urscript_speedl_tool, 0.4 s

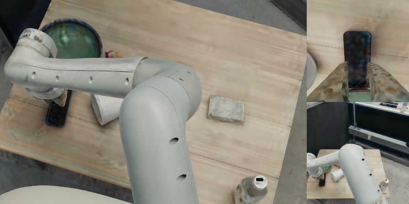R -268 1234 467, 0 100 0, -99 0 15, 31. Camera 1289, 0 94 35, 100 0 0

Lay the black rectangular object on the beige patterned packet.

speedl(in_tool([0.000, 0.000, 0.000, 0.00, 0.00, 0.00]), a=5)
rq_move(128)
